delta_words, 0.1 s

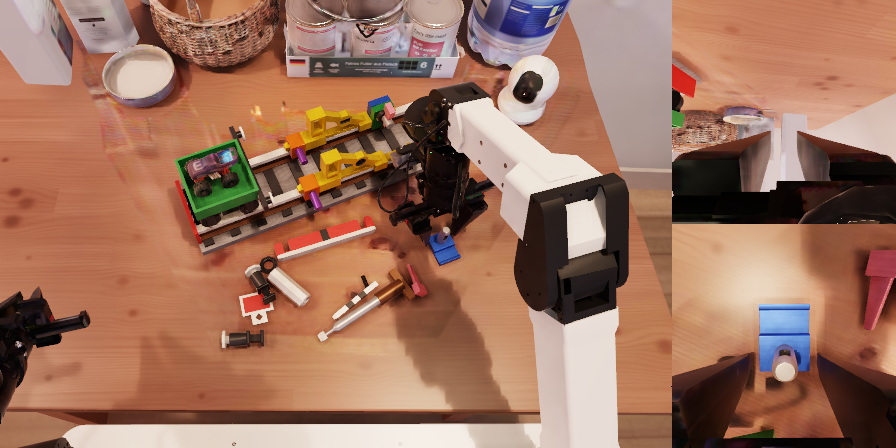R 184 767 364, 10 96 -26, -93 0 -37, 49. L -348 634 210, -18 59 79, -97 1 -23, 20. Camera 784, 3 90 44, 100 -3 0

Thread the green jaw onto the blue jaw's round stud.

R down 2 away 1 tipaway 0 close 26 L right 0 tipaway 0 open 1
